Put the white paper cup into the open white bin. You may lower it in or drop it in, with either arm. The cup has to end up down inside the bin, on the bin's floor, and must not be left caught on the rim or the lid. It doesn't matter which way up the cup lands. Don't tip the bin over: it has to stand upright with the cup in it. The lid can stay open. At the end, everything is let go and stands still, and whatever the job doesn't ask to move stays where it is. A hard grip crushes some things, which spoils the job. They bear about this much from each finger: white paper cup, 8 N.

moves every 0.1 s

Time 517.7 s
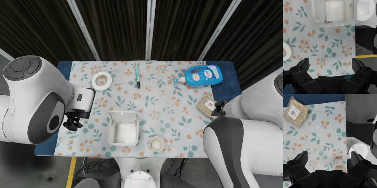C567 R566642276502600499492499400085e555559158 L443646289499600498489498401085e431558172

L509501494501503500500
L519502488502506500500
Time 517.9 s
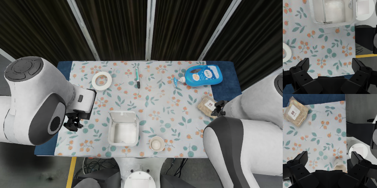C567 R566642276502600499492499400085e555559158 L445646287499600499485499401085e431559171

L536505478502510499500
L545507474501512499500
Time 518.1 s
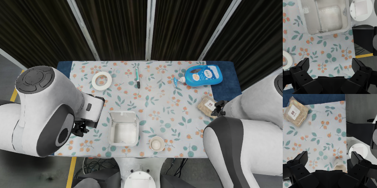C567 R566642276502600499492499400085e555559158 L453647282500600500477500403085e428561167

L551512475500513500500
L553515477500513500500
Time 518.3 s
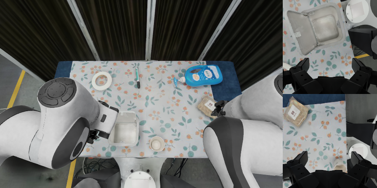C567 R566642276502600499492499400085e555559158 L463649277499600500467500406085e426562166

L554519480500514499500
L554521482500514499500
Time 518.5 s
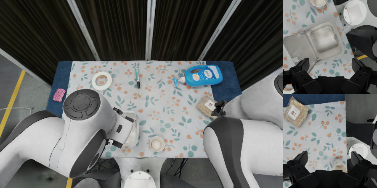C567 R566642276502600499492499400085e555559158 L474653273500600500457500410085e424561168

L554524486500514500500
L554526488500514500500
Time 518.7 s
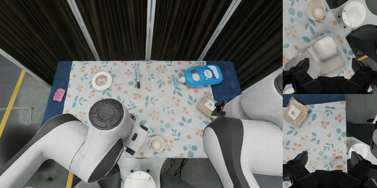C567 R566642276502600499492499400085e555559158 L485658269499600500447500415085e425558174

L554529490500514500500
L552530492500514499500
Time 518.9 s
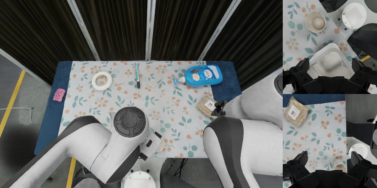C567 R566642276502600499492499400085e555559158 L496665267499600500438500421085e428555182

L551534494500515499500
L549536495500515499500
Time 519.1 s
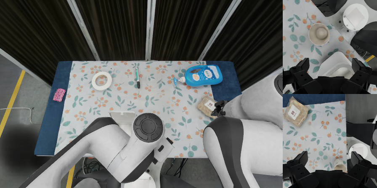C567 R566642276502600499492499400085e555559158 L507672266500600500430500429085e434552191

L541537498500513500500
L534536499500511500500
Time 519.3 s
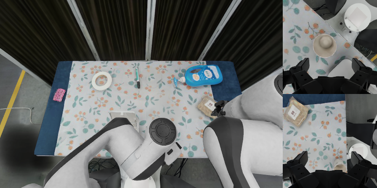C567 R566642276502600499492499400085e555559158 L515680265500600500423500436085e441551201

L520529501500508500500
L511523501500506500500
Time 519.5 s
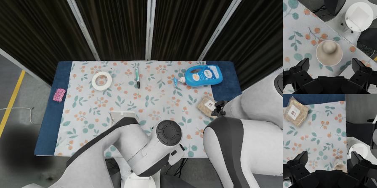C567 R566642276502600499492499400085e555559158 L519686265500600500420500440085e445551208

L503510502
L502502502
